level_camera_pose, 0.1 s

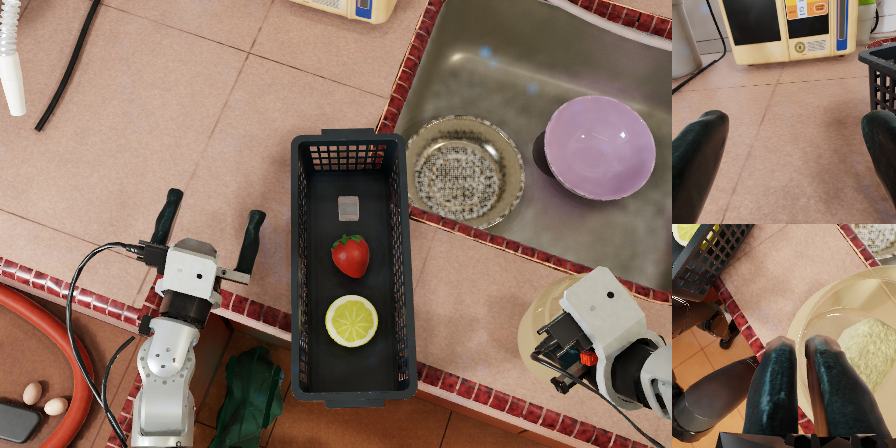R 216 788 144, -39 83 40, 81 10 58, 4. L -134 850 304, 22 4 98, 96 15 -22, 73. Camera 922, 0 95 32, 100 0 0
R554697286461583540581510558004 L467712326522504598596515478073

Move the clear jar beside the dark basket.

R550697288455583533569509572000
